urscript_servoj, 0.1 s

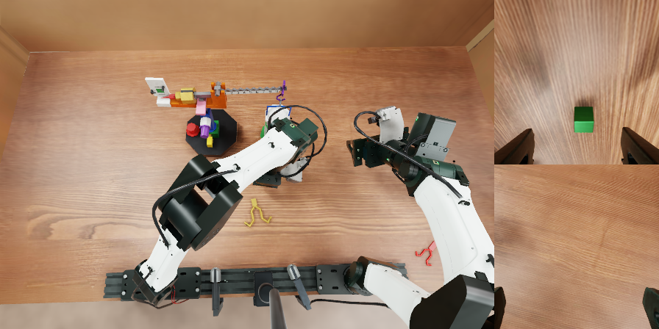R joints -14 76 46 -23 -19 -23, 342 -287 139, 64 16 -75, 24 -97 -1, 92. L joints -48 128 97 -68 -11 47, 287 -12 39, 4 25 -97, -100 10 -2, 59. Camera 61 25 785, 32 0 -95, -2 -100 -1
servoj([-0.2510, 1.3303, 0.8034, -0.3947, -0.3324, -0.3961]) # right
rq_move(7) # right
servoj([-0.8455, 2.2354, 1.6971, -1.1924, -0.1990, 0.8280]) # left
rq_move(97) # left

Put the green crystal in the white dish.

rq_move(4) # right
servoj([-0.8354, 2.2514, 1.6862, -1.1968, -0.1912, 0.8218]) # left
rq_move(96) # left
